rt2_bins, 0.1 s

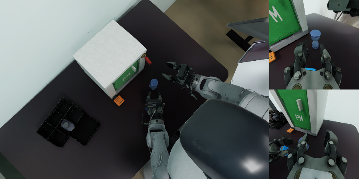R 381 -220 162, 94 34 -10, 34 -94 0, 54. L 338 -103 81, 73 -65 -21, -67 -74 0, 37. Camera 253 126 1334, 14 -13 -98, -70 -71 0

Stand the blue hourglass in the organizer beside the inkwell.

0 128 128 128 128 128 128 139 128 127 128 128 128 128 175
